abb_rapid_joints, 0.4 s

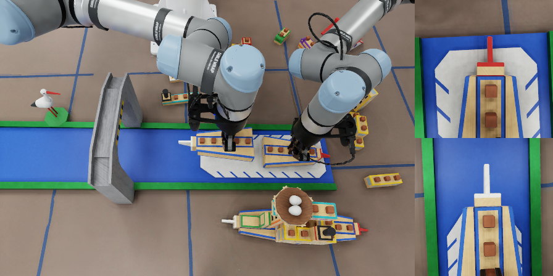R joints 35 -19 61 -93 115 158, 546 95 129, -2 1 -100, -100 7 2, 14. L joints -48 -119 -88 -97 -123 -136, 561 303 65, 0 1 -100, 99 -12 0, 14. Camera 845 -9 791, -42 7 -91, 8 100 5
T_ROB_R: MoveAbsJ [35.4,-19.1,60.8,-92.8,114.5,157.8], vmax, fine, tool0;
T_ROB_R: g_MoveTo 13.5;
T_ROB_L: MoveAbsJ [-48.2,-119.2,-88.1,-97.0,-122.8,-135.6], vmax, fine, tool0;
T_ROB_L: g_MoveTo 13.8;

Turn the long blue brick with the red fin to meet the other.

T_ROB_R: g_MoveTo 0.3;
T_ROB_L: MoveAbsJ [-48.1,-119.2,-87.6,-97.6,-122.8,-138.2], vmax, fine, tool0;
T_ROB_L: g_MoveTo 0.3;
